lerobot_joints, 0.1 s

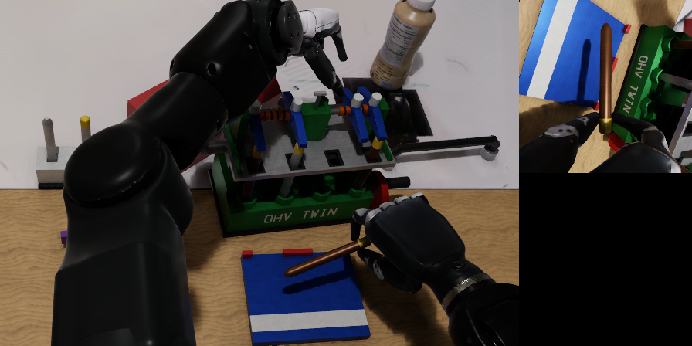R joints -21 -7 28 -36 -88 15 62, 398 -39 109, 42 22 -88, 78 41 47, 11, tips 0 98 169, -1 133 177, -14 100 120, -32 100 119, -50 103 119. L joints -78 16 -52 46 -3 18 -29, 612 -29 185, -12 -63 -76, 98 -19 -1, 55, tips -2 88 168, -6 155 175, 7 102 116, 26 106 115, 44 111 111. Camera 6 217 759, 60 -17 -78, -7 -98 16
{"right_j1.pos": -20.6, "right_j2.pos": -6.7, "right_j3.pos": 28.2, "right_j4.pos": -36.0, "right_j5.pos": -88.5, "right_j6.pos": 14.9, "right_j7.pos": 61.7, "right_grip.pos": 11, "right_thumb_x.pos": -0.5, "right_thumb_y.pos": 97.6, "right_thumb_z.pos": 169.2, "right_index_x.pos": -1.0, "right_index_y.pos": 132.9, "right_index_z.pos": 176.8, "right_middle_x.pos": -14.3, "right_middle_y.pos": 100.0, "right_middle_z.pos": 119.8, "right_ring_x.pos": -32.0, "right_ring_y.pos": 99.9, "right_ring_z.pos": 119.4, "right_little_x.pos": -50.4, "right_little_y.pos": 102.8, "right_little_z.pos": 118.7, "left_j1.pos": -77.6, "left_j2.pos": 15.8, "left_j3.pos": -52.1, "left_j4.pos": 46.5, "left_j5.pos": -3.2, "left_j6.pos": 17.8, "left_j7.pos": -29.2, "left_grip.pos": 58, "left_thumb_x.pos": -1.6, "left_thumb_y.pos": 88.1, "left_thumb_z.pos": 167.7, "left_index_x.pos": -6.3, "left_index_y.pos": 155.0, "left_index_z.pos": 174.9, "left_middle_x.pos": 7.3, "left_middle_y.pos": 102.2, "left_middle_z.pos": 116.1, "left_ring_x.pos": 26.3, "left_ring_y.pos": 106.3, "left_ring_z.pos": 114.7, "left_little_x.pos": 44.2, "left_little_y.pos": 110.6, "left_little_z.pos": 111.2}

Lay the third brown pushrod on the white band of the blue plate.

{"right_j1.pos": -14.5, "right_j2.pos": -2.2, "right_j3.pos": 26.2, "right_j4.pos": -36.3, "right_j5.pos": -88.7, "right_j6.pos": 18.2, "right_j7.pos": 62.3, "right_grip.pos": 0, "right_thumb_x.pos": -0.5, "right_thumb_y.pos": 97.4, "right_thumb_z.pos": 169.2, "right_index_x.pos": -1.0, "right_index_y.pos": 133.0, "right_index_z.pos": 176.9, "right_middle_x.pos": -14.3, "right_middle_y.pos": 100.0, "right_middle_z.pos": 119.8, "right_ring_x.pos": -32.0, "right_ring_y.pos": 99.9, "right_ring_z.pos": 119.4, "right_little_x.pos": -50.4, "right_little_y.pos": 102.8, "right_little_z.pos": 118.7, "left_j1.pos": -77.6, "left_j2.pos": 15.8, "left_j3.pos": -52.1, "left_j4.pos": 46.5, "left_j5.pos": -3.2, "left_j6.pos": 17.8, "left_j7.pos": -29.2, "left_grip.pos": 62, "left_thumb_x.pos": -1.6, "left_thumb_y.pos": 88.5, "left_thumb_z.pos": 167.6, "left_index_x.pos": -6.2, "left_index_y.pos": 154.6, "left_index_z.pos": 174.9, "left_middle_x.pos": 7.3, "left_middle_y.pos": 102.2, "left_middle_z.pos": 116.1, "left_ring_x.pos": 26.3, "left_ring_y.pos": 106.3, "left_ring_z.pos": 114.7, "left_little_x.pos": 44.2, "left_little_y.pos": 110.6, "left_little_z.pos": 111.2}
